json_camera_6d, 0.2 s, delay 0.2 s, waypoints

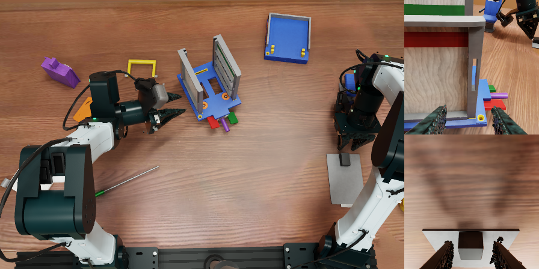R 383 30 907, -1 70 72, 100 1 0, 28. L -56 -74 838, 92 -20 35, 32 89 -33, 32. Camera 899, 0 -33 -95
{"right": {"position": [0.383, 0.030, 0.907], "rotation": [0.012, -0.715, 0.699, 1.000, 0.014, -0.003], "gripper": 0.028}, "left": {"position": [-0.056, -0.074, 0.838], "rotation": [0.241, -0.415, -0.877, 0.321, 0.887, -0.331], "gripper": 0.032}}

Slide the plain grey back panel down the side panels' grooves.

{"right": {"position": [0.381, 0.046, 0.915], "rotation": [0.016, -0.698, 0.716, 1.000, 0.020, -0.002], "gripper": 0.028}, "left": {"position": [-0.056, -0.073, 0.838], "rotation": [0.247, -0.414, -0.876, 0.330, 0.886, -0.325], "gripper": 0.033}}
